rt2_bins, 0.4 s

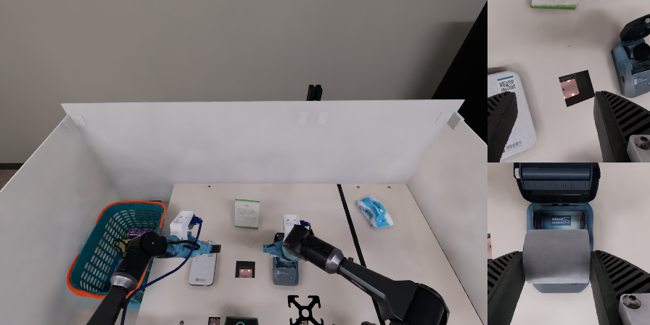R 241 -108 273, 32 -2 -95, -4 -100 0, 48. L 242 150 316, 39 -50 -77, -30 -86 40, 61. Camera -128 9 1074, 70 3 -71, 2 -100 -3

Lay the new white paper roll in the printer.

0 128 130 129 128 128 128 246 125 157 129 176 96 97 86
